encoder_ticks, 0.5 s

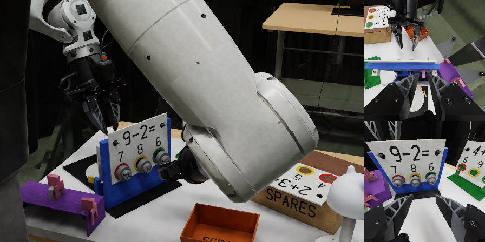R joints -98 -47 67 -84 20 -3 35, 362 -163 99, 47 70 -54, 82 -57 -3, 51. L joints 9 -63 25 -84 -33 12 -48, 358 -14 185, -21 -40 -89, -89 47 0, 21. Camera -434 -465 611, 86 30 -42, 33 -94 0
932,1517,2811,1090,2275,2013,2446,51,2145,1329,2329,1092,1675,2184,1502,21

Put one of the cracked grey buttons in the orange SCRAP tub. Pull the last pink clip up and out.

957,1506,2786,1110,2252,1973,2478,46,2145,1329,2329,1092,1675,2184,1502,20
